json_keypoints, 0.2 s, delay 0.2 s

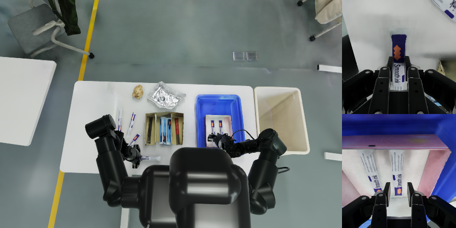R 317 -201 58, 48 11 -87, -6 99 9, 32. L 160 240 51, -1 -17 -98, 100 4 -1, 20. Camera 34 57 1351, 30 1 -95, 4 -100 0
{"right": {"points": [259.8, -213.8, 162.3, 318.8, -226.4, 55.4, 315.9, -175.2, 60.1]}, "left": {"points": [160.2, 261.2, 168.8, 179.5, 241.2, 50.4, 139.7, 239.6, 50.9]}}

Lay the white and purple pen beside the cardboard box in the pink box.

{"right": {"points": [263.5, -214.8, 224.2, 323.5, -227.9, 117.8, 320.6, -176.0, 122.6]}, "left": {"points": [165.6, 262.5, 240.3, 176.6, 242.4, 122.1, 156.6, 241.6, 122.0]}}
